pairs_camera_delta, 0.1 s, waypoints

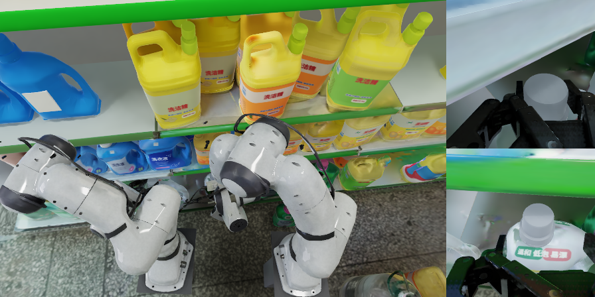R -19 159 1298, -22 -36 91, 97 -21 15, 88. L -342 160 1329, 46 -52 72, 87 44 -24, 50. Camera 1138, 1 -49 -87

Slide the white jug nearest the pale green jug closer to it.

R: position x=+0 y=+0 z=+1 grip=-1 | L: position x=-1 y=-4 z=+2 rotation rx=+1.1 ry=+0.3 rz=-1.3 grip=-40
